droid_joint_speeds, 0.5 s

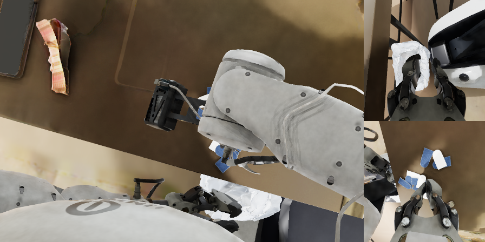R joints -60 -76 23 -92 -61 -11 71, 245 82 11, 0 37 -93, 97 -23 -9, 0. L joints 41 -50 44 -85 79 24 16, 103 107 -73, 8 -78 -62, -93 17 -33, 24. Camera 150 -203 849, 11 41 -91, 6 -91 -40

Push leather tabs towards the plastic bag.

[-0.17, 0.00, -0.17, -0.19, -0.17, 0.44, 0.01, 1.00, 0.00, 0.00, 0.00, 0.00, 0.00, 0.00, 0.00, 1.00]
